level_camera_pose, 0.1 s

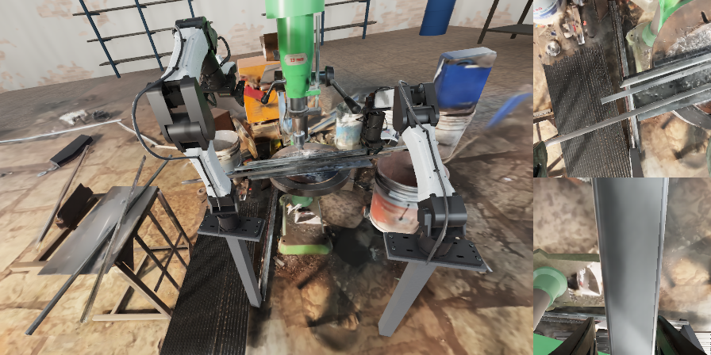R 380 578 825, -4 100 -3, 5 -3 -100, 37. L -161 251 747, 11 88 46, 97 1 -25, 98. Camera 569, -7 62 78, 99 12 0
R595645456496600497505497400037 L460563437511588546597501475098

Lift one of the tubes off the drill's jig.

R597643457497600498505499400038
